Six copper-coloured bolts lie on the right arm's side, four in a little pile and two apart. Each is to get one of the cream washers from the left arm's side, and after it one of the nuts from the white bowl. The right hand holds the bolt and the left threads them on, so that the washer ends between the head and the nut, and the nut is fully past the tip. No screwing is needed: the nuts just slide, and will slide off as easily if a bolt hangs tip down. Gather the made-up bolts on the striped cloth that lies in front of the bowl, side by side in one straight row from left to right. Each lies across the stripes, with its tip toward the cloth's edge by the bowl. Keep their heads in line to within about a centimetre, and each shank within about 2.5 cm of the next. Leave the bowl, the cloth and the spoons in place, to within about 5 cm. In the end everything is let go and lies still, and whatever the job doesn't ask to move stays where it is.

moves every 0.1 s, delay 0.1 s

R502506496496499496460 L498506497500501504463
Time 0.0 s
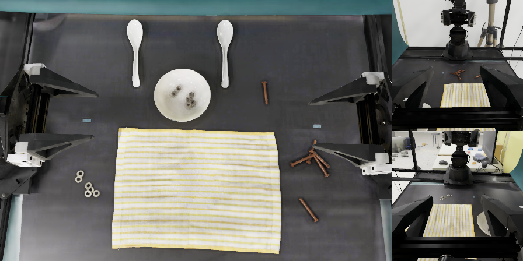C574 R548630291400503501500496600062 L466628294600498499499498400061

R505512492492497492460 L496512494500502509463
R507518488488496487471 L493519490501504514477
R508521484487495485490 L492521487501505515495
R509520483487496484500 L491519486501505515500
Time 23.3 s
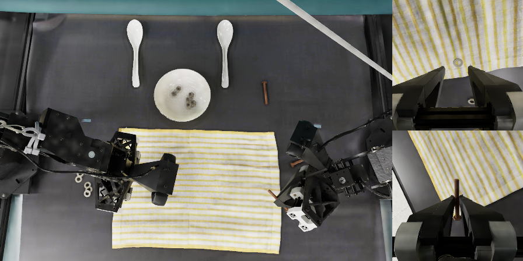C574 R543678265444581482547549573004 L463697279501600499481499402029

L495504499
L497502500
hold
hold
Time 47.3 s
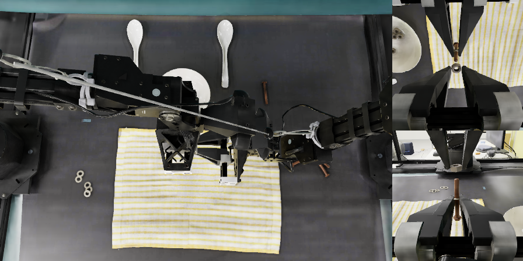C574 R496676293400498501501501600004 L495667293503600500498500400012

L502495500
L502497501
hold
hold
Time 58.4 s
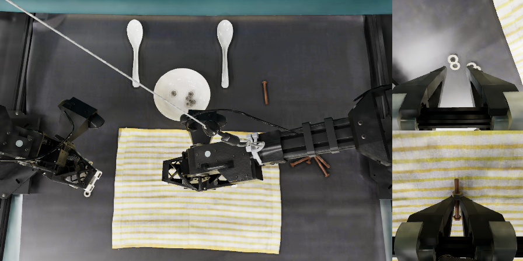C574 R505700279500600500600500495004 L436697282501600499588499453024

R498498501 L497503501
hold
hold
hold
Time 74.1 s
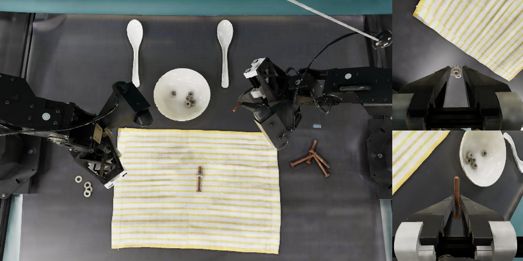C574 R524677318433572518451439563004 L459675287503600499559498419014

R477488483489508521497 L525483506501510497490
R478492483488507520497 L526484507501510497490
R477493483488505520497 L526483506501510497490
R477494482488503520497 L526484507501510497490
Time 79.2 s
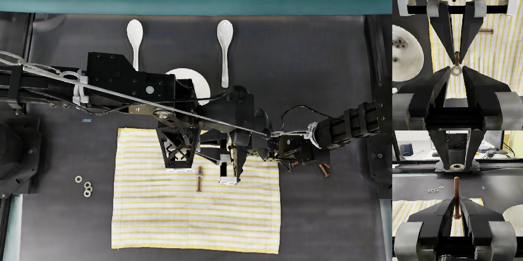C574 R496677294400497502502501600004 L498667294511599500499500400014

L499509500
L498508500
L499505500
L499503500
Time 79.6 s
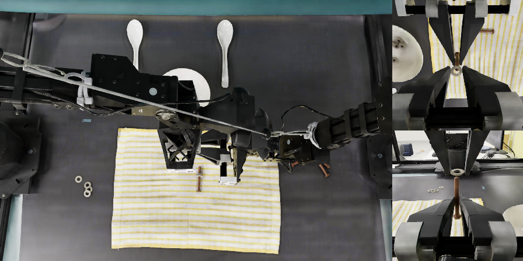C574 R496677294400497502502501600004 L498669294510600500499500400014

L498503500
L499502500
hold
hold
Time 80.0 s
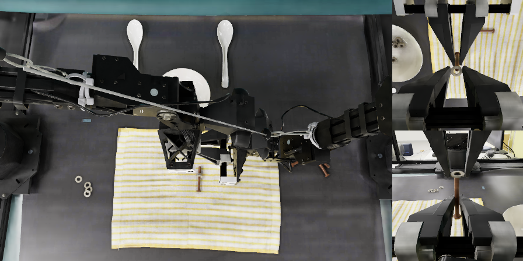C574 R496677294400497502502501600004 L498669294509600500499500400014

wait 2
R500501501498500500497 L500500500
R500501500496500500497 L500502500
R500500500497500500497 L500502500
L501504500
L501505500500500501490
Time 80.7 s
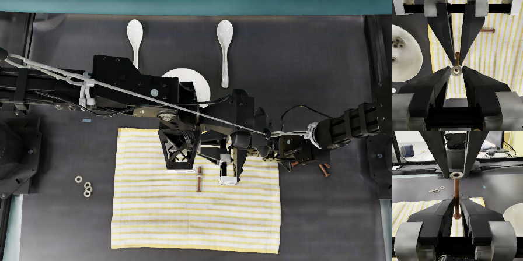C574 R496677294400497502502504600004 L498670294509600500499500400014

L500507500500500502490
L501508500
L501507500500500502490
L500504500
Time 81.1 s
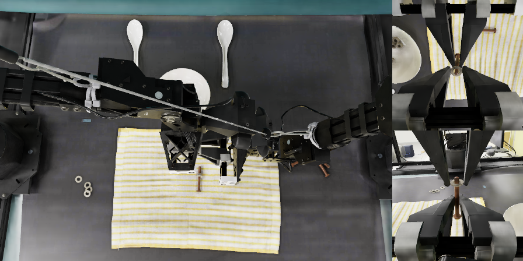C574 R496677294400497502502504600004 L498672294507600500499500400014

hold
hold
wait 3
L501499500500500500514
L502499500500500499506
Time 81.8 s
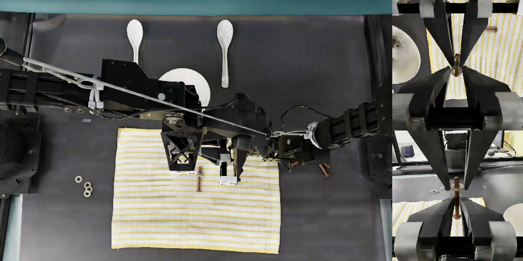C574 R496677294400497502502505600004 L497673294506600500499500400015

hold
hold
hold
hold
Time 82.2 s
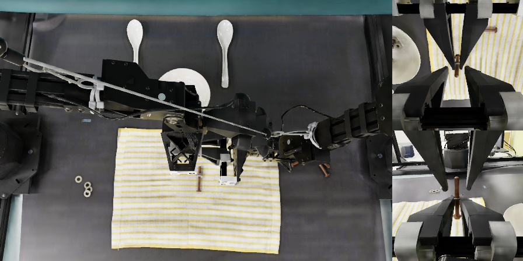C574 R496677294400497502502505600004 L498673294506600500499500400020

hold
L500485500
L499471500500500499500
L496470510500501499500
L493473520
L491483532501500499500
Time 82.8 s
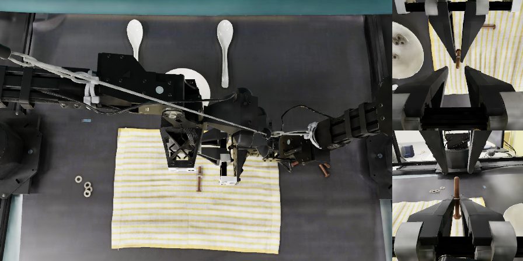C574 R496677294400497502502505600004 L497667296505600500498500400020

L490491538501499500500
L489496534
L488503533
L487509533500500502500
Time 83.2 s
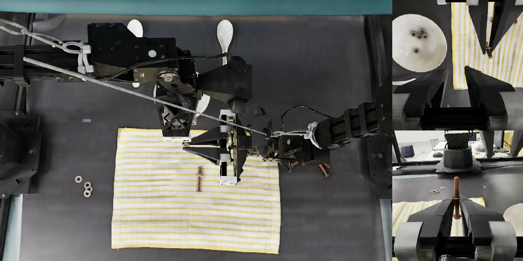C574 R496677294400497502502505600004 L495665308505600501498501400020

L488509529
L489515529
L489521529500501502500
L489521525
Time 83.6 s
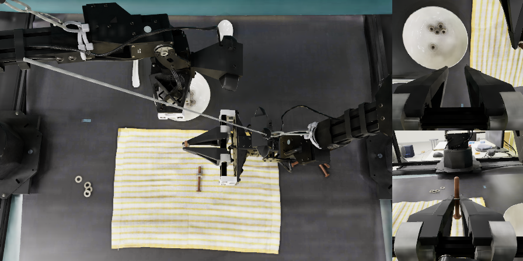C574 R496677294400497502502505600004 L492669319505600501498501400020

L490529522499502503500
L490535520499503503500
L492533517499503502500
L493532513499503502500
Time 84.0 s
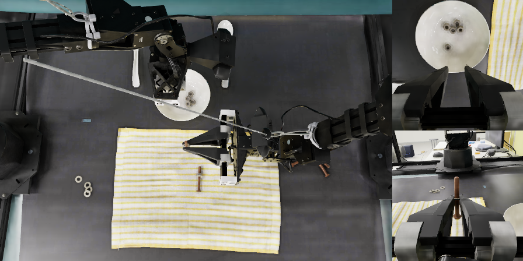C574 R496677294400497502502505600004 L490677328504600501495502400020

L494530507499504502500
L494528503499504503500
L494525502499503503500
L495520502499503502500
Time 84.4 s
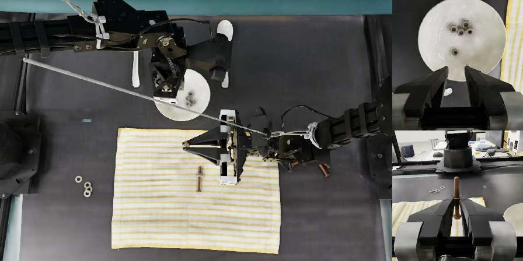C574 R496677294400497502502505600004 L489686331503600501490501400020

L495518501499503502500
L496514500499503502500
L495514499499502502500
L495513498499503502500
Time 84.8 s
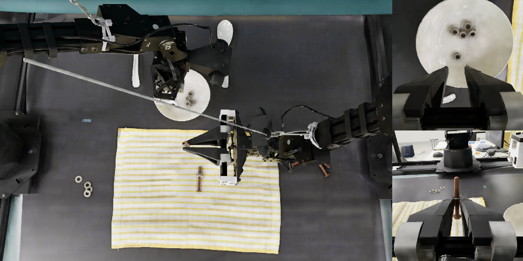C574 R496677294400497502502505600004 L489690332502600501486501401020

L495513499499503502500
L495514499499502502500
L495511499
L495508498
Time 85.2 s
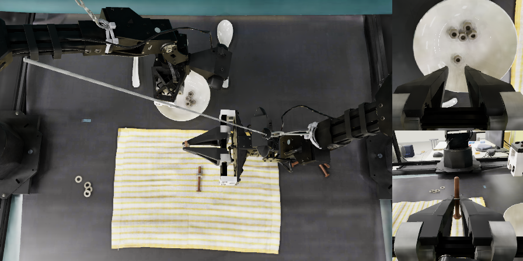C574 R496677294400497502502505600004 L489693332502600501483501401020

L494505498
L495505498
L495505499
L495505499
L496503499
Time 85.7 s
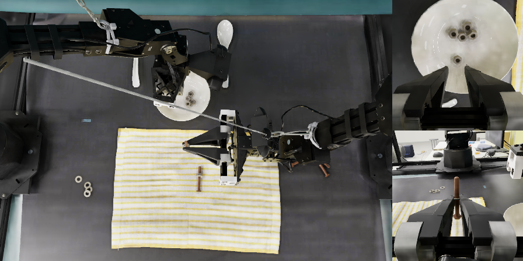C574 R496677294400497502502505600004 L488694332501600501483501401020

L497502499
L499501498
hold
hold
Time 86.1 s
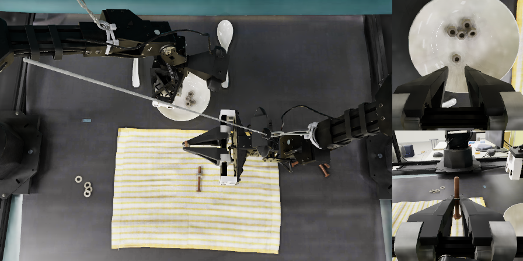C574 R496677294400497502502505600004 L487694332500600500483500401020

L500504499
L501508498
L501511498
L500511498500501500500
L501507498
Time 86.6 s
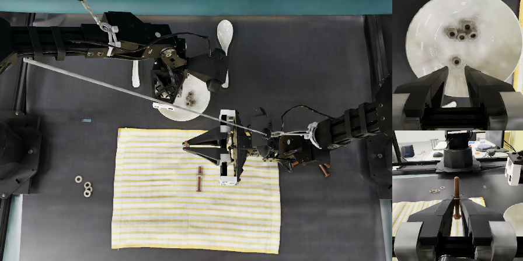C574 R496677294400497502502505600004 L488697332500600500483500401020

L500507498
L501508499
L501507498
L500507499
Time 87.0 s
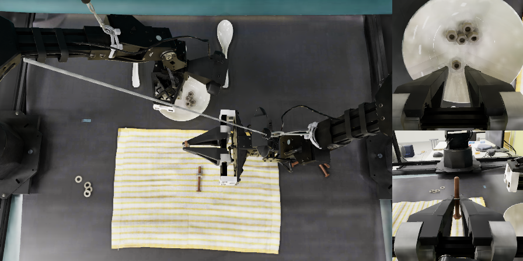C574 R496677294400497502502505600004 L488699332501600500483501401020

L498507499
L499506500
L499504499
L498504498
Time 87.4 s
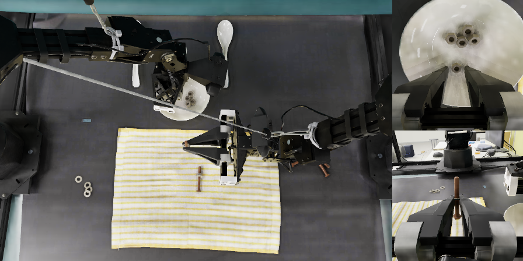C574 R496677294400497502502505600004 L488701332501600501483501402020

L499503499
L499503498
L498504499
L499503499
L499503499
L498504499
L498504499
L498504499
L498504499
L498504499
L499503499
L499504498
L499503499
L499503499499500501480
L498504499499500501480
L499503498499500501488
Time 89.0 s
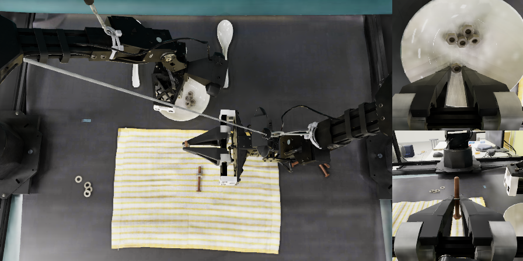C574 R496677294400497502502505600004 L488701332501600501483501402012

L499503499500500501488
L499503499500500501488
R500501501502500500497 L504493501500500499490
R500501500504500500497 L508482502501500498490
R500501500503500500497 L509474500
L509468499501501497490
L509457496501499496490
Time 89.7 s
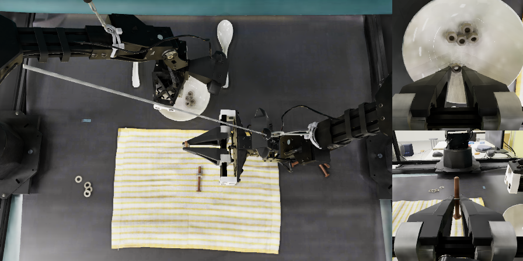C574 R496677294400497502502502600004 L488698332499600500483500402012

L508448494502496495490
L508453493502496495490
L508453490502496495490
L507452488501494496490
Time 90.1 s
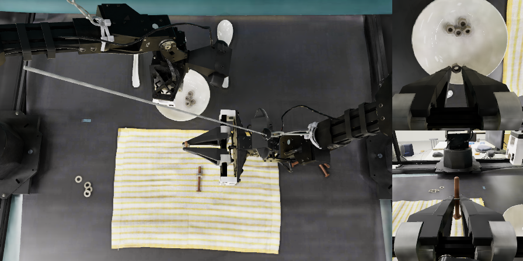C574 R496677294400497502502502600004 L488686330500600500488500401012

L506459490501495496490
L507459485501496495490
L507457480501496495490
L508461481501497495490
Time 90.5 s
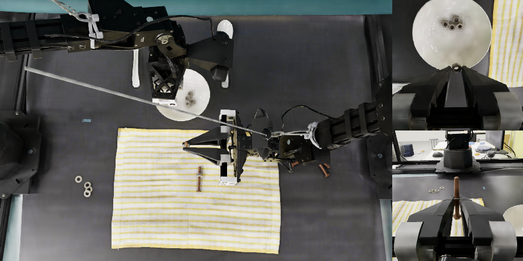C574 R496677294400497502502502600004 L488677326501600500494500400012

L509464475501498495490
L509465470501499495490
L508469473501499495490
L509474468501501495490
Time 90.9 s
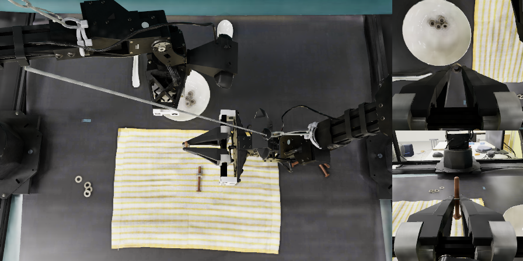C574 R496677294400497502502502600004 L490669318502600500497500400012

L510478464501500495490
L510480467501501495490
L510484470501501495490
L508489474501500495490
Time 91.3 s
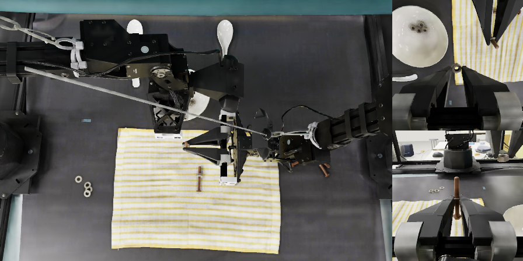C574 R496677294400497502502502600004 L492666306504600500496500400012

L508491478501500495490
L507492480500501495490
L505492484500501496490
L504494487500500496490
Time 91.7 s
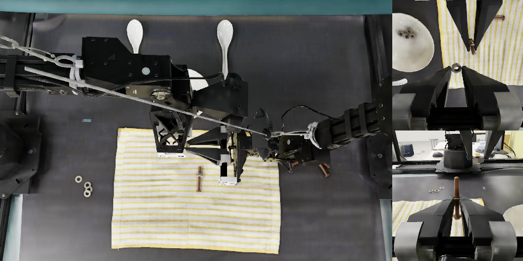C574 R496677294400497502502502600004 L494665299506600500496500400012

L503496490500499497490
L502496490500499497490
L502496490500499497490
L502497490500499497490
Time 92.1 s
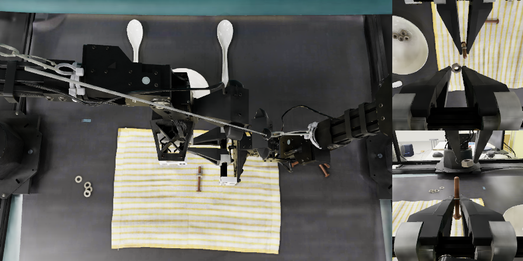C574 R496677294400497502502502600004 L495666296507600499497500400012

L502497490
L502496493
L502494496
L501494497
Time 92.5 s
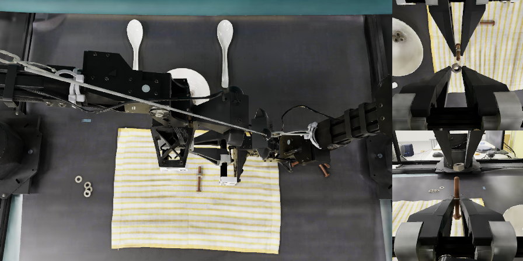C574 R496677294400497502502502600004 L495667294508600499498499400012

L501494498
L501494498
L501494498
L501494498
L501495499
L501496500
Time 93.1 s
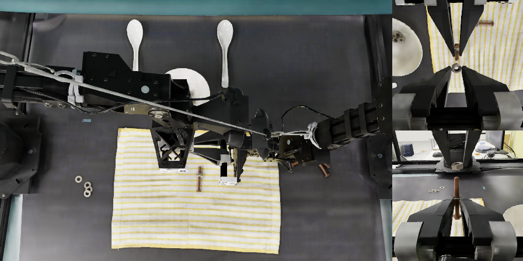C574 R496677294400497502502502600004 L495667294509600499498499400012

L501497500
L501498500
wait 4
L503501500
L505503500500499499490
L507505500500499498490
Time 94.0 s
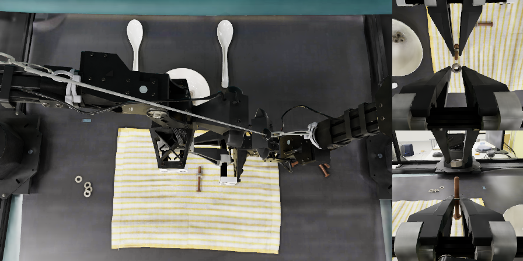C574 R496677294400497502502502600004 L495666293510600499498500400012

L506507500
L503509500500500501490
L501509500
L500509500
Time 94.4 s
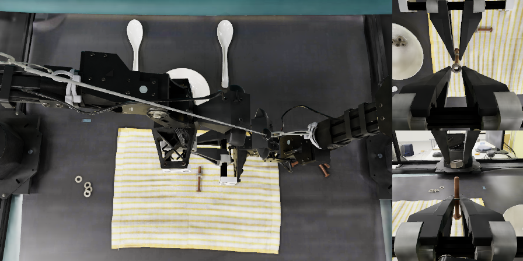C574 R496677294400497502502502600004 L497666293512599500499500400012

L500508500
L500507500
L500506499
L500503500
